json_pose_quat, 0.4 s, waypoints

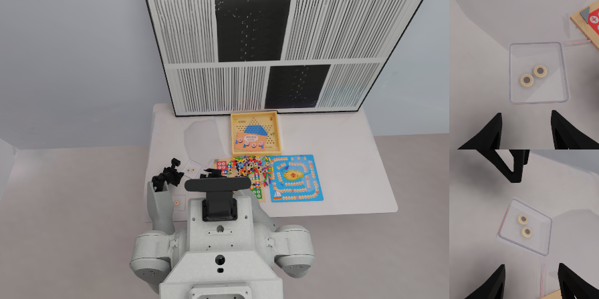R 436 90 111, 49 68 -55, 85 -24 46, 49. L 461 233 103, 56 -36 -75, -53 -85 1, 44. Camera -81 -17 1420, 46 -1 -89, -4 -100 -2
{"right": {"position": [0.436, 0.090, 0.111], "rotation": [0.087, -0.633, -0.610, -0.469], "gripper": 0.049}, "left": {"position": [0.461, 0.233, 0.103], "rotation": [0.102, 0.899, -0.257, 0.341], "gripper": 0.044}}

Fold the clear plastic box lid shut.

{"done": true}
